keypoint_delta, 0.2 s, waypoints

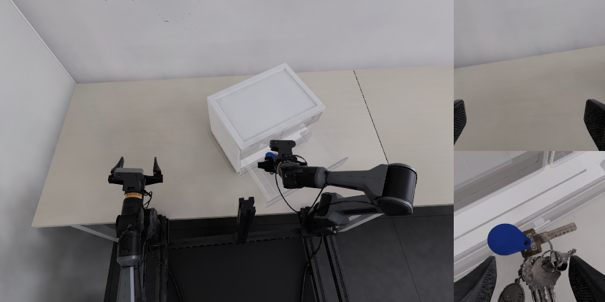R 173 858 396, 1 81 58, 100 1 -2, 61. L -308 770 358, -11 21 97, 98 18 7, 99. Camera 968, -2 89 46, 100 2 0

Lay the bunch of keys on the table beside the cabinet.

R505504501513502501504498498 L500500500
